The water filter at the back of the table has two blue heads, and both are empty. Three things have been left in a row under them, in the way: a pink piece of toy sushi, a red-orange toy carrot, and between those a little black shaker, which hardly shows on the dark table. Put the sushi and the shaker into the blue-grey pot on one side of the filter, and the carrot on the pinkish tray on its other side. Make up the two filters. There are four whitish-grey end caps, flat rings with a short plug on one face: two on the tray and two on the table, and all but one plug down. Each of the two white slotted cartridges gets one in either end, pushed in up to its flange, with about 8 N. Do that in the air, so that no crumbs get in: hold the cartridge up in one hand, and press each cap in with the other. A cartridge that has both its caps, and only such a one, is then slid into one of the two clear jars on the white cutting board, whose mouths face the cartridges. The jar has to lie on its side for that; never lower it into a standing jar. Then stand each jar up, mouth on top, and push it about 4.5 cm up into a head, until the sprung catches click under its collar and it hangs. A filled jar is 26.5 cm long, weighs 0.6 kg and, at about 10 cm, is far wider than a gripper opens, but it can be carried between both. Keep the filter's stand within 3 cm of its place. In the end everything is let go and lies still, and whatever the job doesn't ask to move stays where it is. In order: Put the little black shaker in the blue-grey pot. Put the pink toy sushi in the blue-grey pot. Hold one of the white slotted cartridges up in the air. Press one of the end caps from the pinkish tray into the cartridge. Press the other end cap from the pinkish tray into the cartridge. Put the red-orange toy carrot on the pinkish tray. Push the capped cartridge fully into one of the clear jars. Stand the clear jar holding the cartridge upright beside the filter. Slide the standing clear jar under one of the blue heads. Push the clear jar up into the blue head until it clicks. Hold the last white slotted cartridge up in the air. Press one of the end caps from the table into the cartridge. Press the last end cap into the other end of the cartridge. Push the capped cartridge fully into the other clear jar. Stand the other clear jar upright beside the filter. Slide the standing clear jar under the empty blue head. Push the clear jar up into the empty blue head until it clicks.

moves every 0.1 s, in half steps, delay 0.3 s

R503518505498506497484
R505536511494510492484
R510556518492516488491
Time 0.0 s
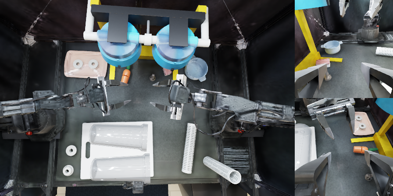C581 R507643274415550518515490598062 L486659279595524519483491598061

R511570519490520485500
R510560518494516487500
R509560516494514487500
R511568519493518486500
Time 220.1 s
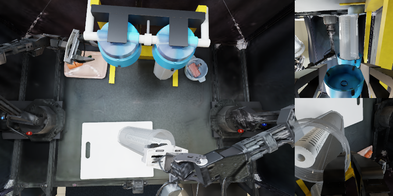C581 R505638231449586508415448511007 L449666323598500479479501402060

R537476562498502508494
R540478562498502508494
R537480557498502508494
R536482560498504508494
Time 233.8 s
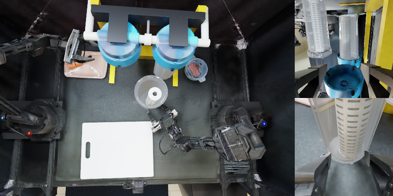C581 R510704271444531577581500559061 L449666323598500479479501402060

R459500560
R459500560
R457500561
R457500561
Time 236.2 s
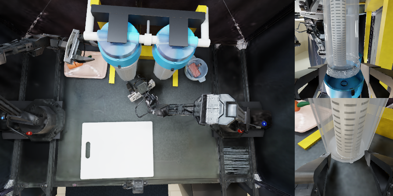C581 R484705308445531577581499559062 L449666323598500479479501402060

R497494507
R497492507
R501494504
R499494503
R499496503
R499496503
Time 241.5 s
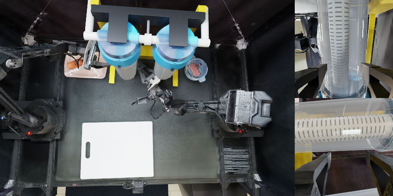C581 R495670312437495577504400497062 L467671319598500480480501402060

R491516487
R492516488
R493514490
R493508490
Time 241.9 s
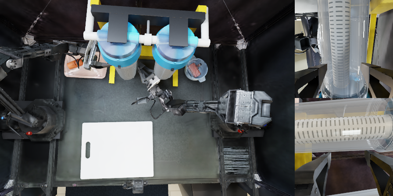C581 R494670312437495577503400497062 L467671319598500479479501402060

R494504492
R497502495
hold
hold
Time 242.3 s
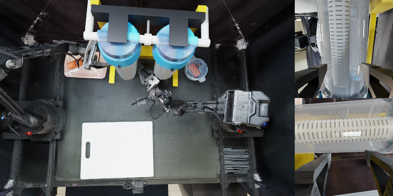C581 R494671311436496577502400497062 L467671319598500479479501402060

hold
R497512507499500498500 L508506502
R496522515498500494500 L517510503497500502500
R491514511499498496500 L523512484497506502500
R490502507503496498500 L526516467498512504500
R489494502504494499500 L529518451498518504500
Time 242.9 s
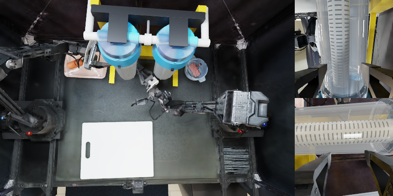C581 R493673310435497576501400498062 L468670319598500479479501402060

R483490497504492499500 L537518433501524504500
R486486500506494501500 L537512438498520501500
R492482506507496503500 L537506441497518499500
R491464504508496504500 L536494446498516497500
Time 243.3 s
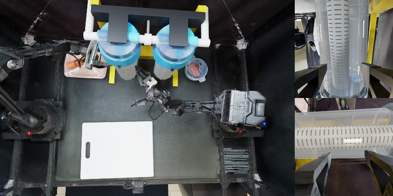C581 R491674309432497573500400497062 L469671319598501478478501402061

R489448502508496509500 L538482445499516496500
R487442502508496509500 L534482443498518497500
R487440502508496509500 L531480440498518497500
R487440502507496507500 L529482439498518497500
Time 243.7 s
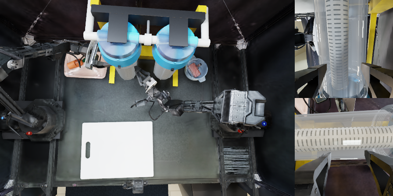C581 R491673309432497573500400496062 L469670319598500479479501402061

R484440501507496507500 L529482439499518498500
R488446503506500508500 L524488447497516499500
R493452507506502508500 L522494454500514500500
R496458508505502507500 L521498459500512500500
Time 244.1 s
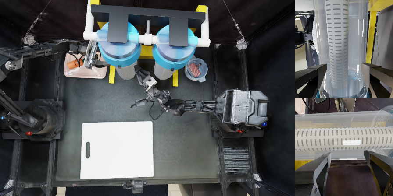C581 R490671309431496572501400496062 L468668319598499479479500402061

R496458508505502507500 L521500459498512501500
R497458509504502509500 L517500464500510500500
R500460510504502509500 L515500468500510500500
R501460512504504509500 L511500473500508500500
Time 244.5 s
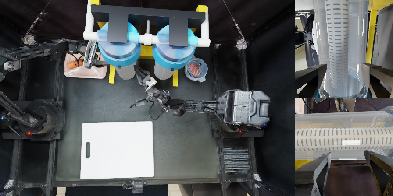C581 R490670309431497573500400495062 L468668319598500479479500402061

R502462513504504509500 L509502477500506500500
R502462513502504511500 L509502477500506500500
R502464513503504508500 L510500476500506500500
R502466513503504508500 L510500476500508500500
R502466513503504508500 L510498476500508500500
